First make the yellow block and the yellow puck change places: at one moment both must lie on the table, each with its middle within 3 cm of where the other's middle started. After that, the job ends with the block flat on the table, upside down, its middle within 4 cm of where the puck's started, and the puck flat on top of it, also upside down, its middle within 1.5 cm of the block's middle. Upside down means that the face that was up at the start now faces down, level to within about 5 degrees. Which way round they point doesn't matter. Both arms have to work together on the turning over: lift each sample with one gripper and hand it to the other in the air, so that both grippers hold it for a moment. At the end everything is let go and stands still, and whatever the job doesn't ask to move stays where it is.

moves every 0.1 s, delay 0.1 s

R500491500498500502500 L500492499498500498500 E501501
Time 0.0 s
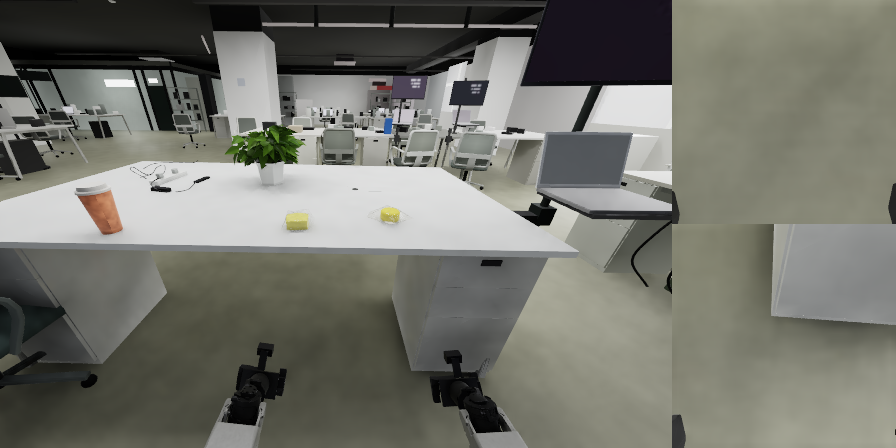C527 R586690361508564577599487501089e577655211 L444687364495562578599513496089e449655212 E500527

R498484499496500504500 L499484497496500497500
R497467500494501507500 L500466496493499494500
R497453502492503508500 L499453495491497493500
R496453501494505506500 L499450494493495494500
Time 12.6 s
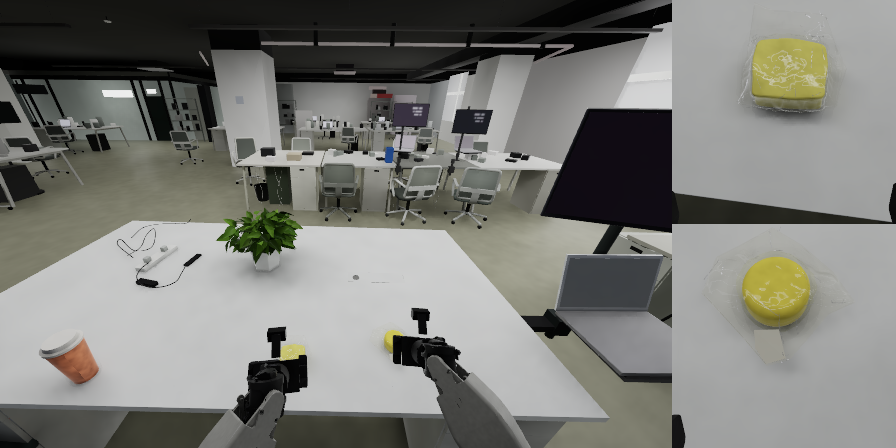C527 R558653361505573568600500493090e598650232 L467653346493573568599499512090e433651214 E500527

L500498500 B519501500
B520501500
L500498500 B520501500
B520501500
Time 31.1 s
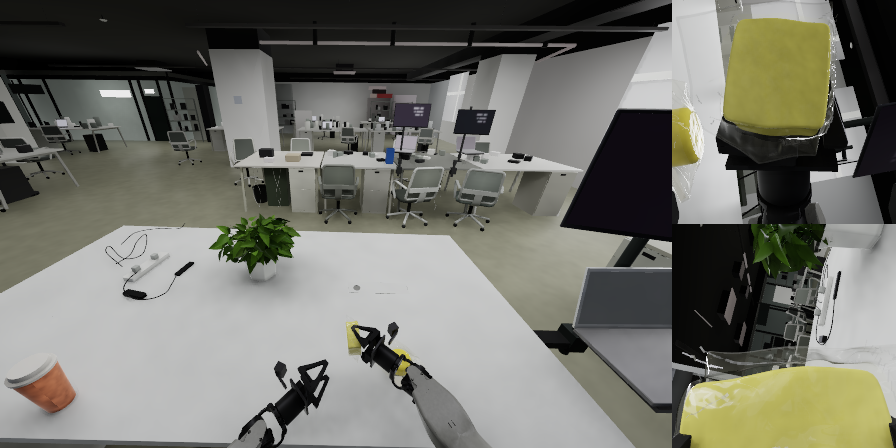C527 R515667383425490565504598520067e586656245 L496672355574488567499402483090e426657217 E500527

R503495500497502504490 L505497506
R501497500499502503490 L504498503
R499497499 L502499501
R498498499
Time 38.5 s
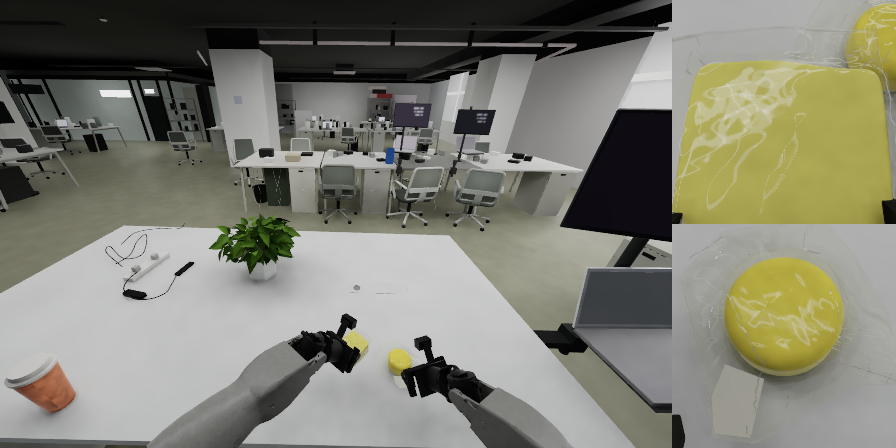C527 R563689365478573565595501531090e631639237 L514679374552571548573493432066e413636267 E500527

R497504504e502495509 L500499499501501503490
R497505505e503494510 L500500499501501503490e492488509
R500502507 L500498500501501503490e491485511
R503499511 L497493504502501503490
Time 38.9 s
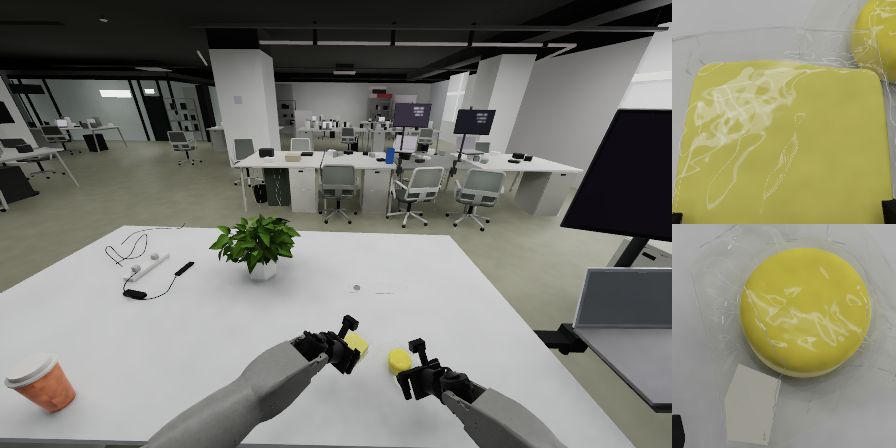C527 R560692365478574564595501532090e630639239 L514681373549573547572496431066e412635269 E500527

R501500507 L495491508503500502490
R499499504 L499495503
R498498501
R498498501
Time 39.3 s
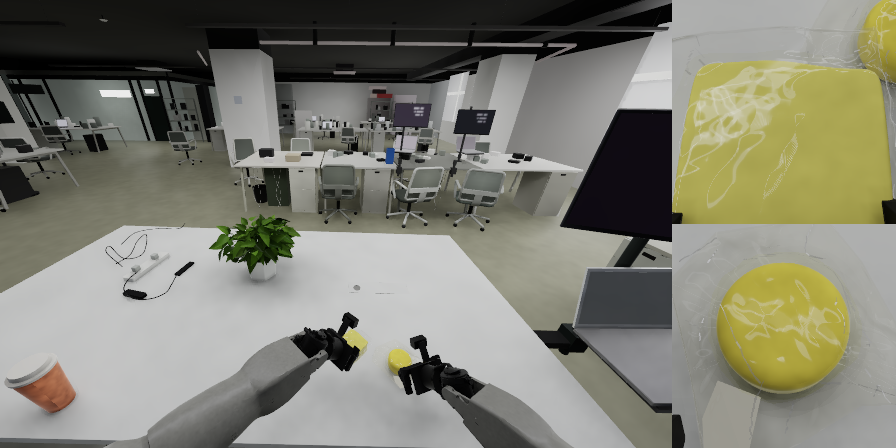C527 R562692368479573565595500531090e630639241 L513679375548573549572499431066e411632271 E500527

R499498501
R499498501
R499498501
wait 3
R499504504
R498508508
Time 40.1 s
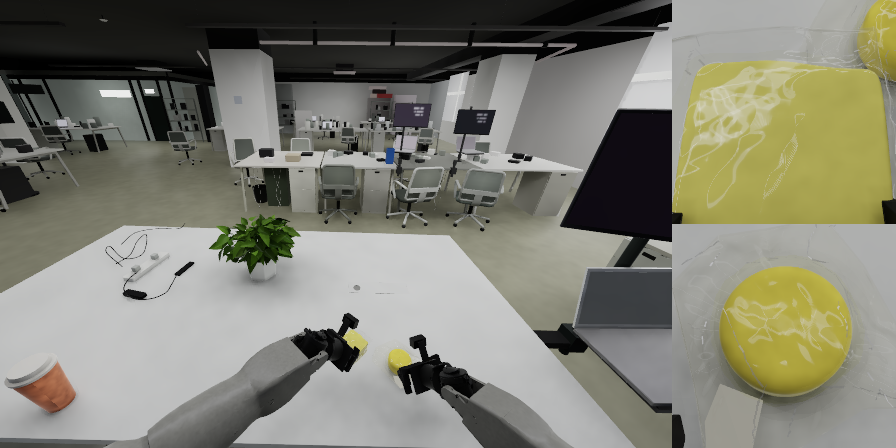C527 R562692368479573565595500531090e629639242 L513679375548573548572499430066e411632271 E500527

R494515517
R491520524 Le495491506
R490518528 Le494489507
R490513528 L498496502
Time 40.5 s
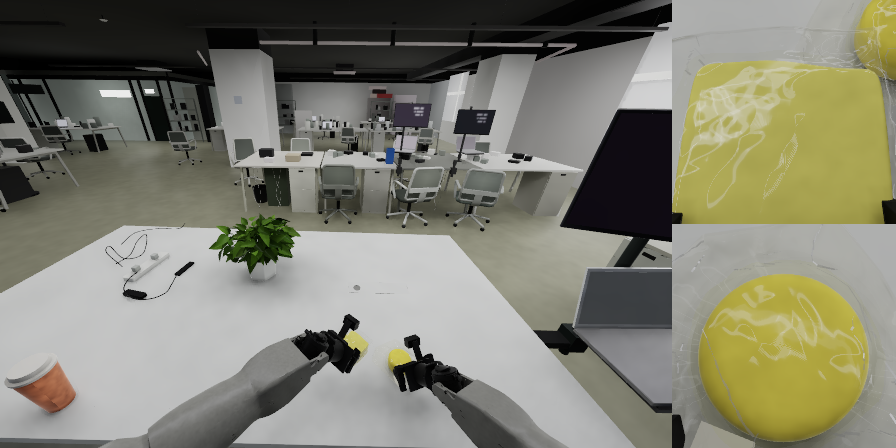C527 R560700375479574564595500531090e624641246 L514680374548573548571499430066e410631271 E500527

R493507522 L498495504
R496504516
R497501508 L501501498e496491506
R500500502 Le496491506
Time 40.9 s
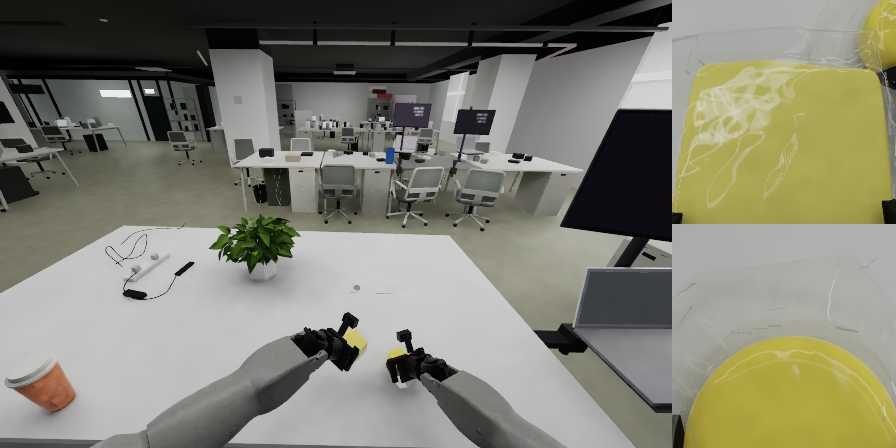C527 R557704382479573565595500531090e618642253 L513679375548573549572499430066e409630272 E500527

R501499500500500500460 L498497501
R501499500500500500460 L498496503
R501498500500500500460
R502499500500500500460 L501500498
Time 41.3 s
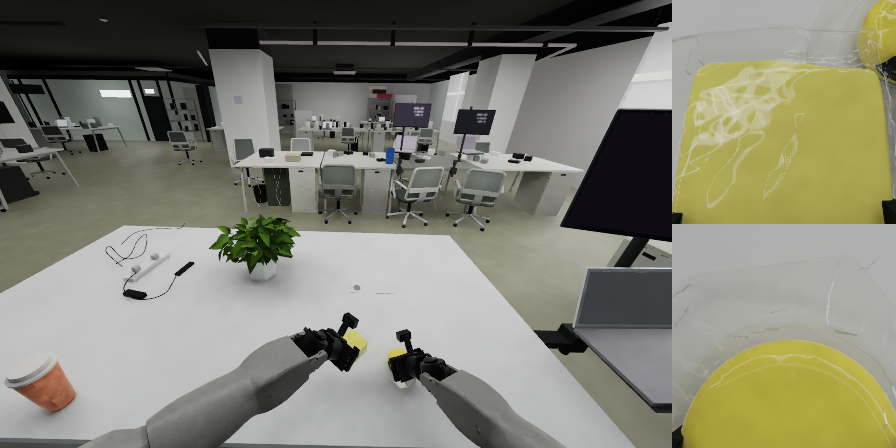C527 R557704383478573565595501531071e617642253 L513679375548573549572499430066e409629273 E500527

R501499500500500500460
R501498500500500500460
R501490500
R501482500
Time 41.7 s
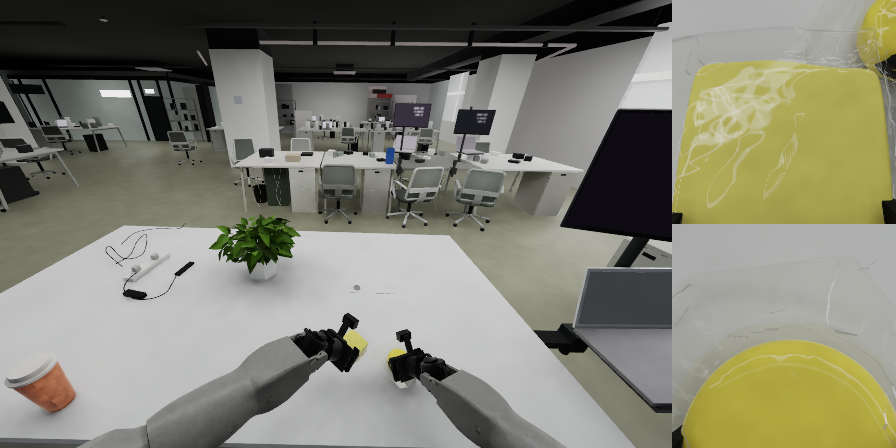C527 R557704383478573565595501531071e617642253 L513679375548573548572499430066e408629273 E500527

R507472499 L506500500
R514465500 L512501501
R520465501 L514502501e507495510
R528475500 L526503501e515497514
